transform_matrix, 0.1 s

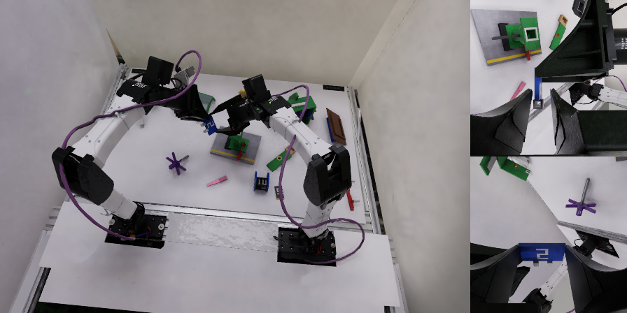R 334 51 228, 22 73 -65, -59 -44 -68, 61. L 327 92 261, 37 -69 -63, -23 -72 65, 27. Camera -161 -50 922, 47 3 -88, 10 -99 2
right matrix: 0.779 -0.589 0.215 0.334 -0.530 -0.435 0.728 0.051 -0.335 -0.681 -0.651 0.228; gripper: 0.061
left matrix: 0.900 -0.229 0.371 0.327 0.099 -0.721 -0.686 0.092 0.425 0.654 -0.626 0.261; gripper: 0.027

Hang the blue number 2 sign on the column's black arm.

right matrix: 0.779 -0.589 0.216 0.334 -0.530 -0.435 0.728 0.051 -0.335 -0.681 -0.651 0.228; gripper: 0.020
left matrix: 0.895 -0.220 0.388 0.334 0.112 -0.732 -0.672 0.089 0.432 0.645 -0.630 0.255; gripper: 0.028
